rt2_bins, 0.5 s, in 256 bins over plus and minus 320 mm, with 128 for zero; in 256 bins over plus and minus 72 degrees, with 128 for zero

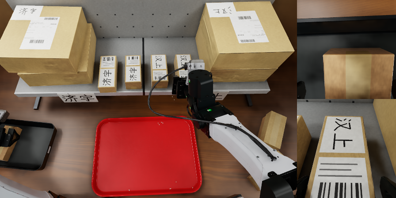R 443 -146 196, 86 3 -50, 4 -100 0, 77. L 264 570 29, 26 -2 -97, -11 -99 0, 93. Camera 51 0 784, 46 -1 -89, 1 -100 1

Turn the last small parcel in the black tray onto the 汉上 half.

0 121 128 135 128 127 128 42 128 128 128 128 128 128 212
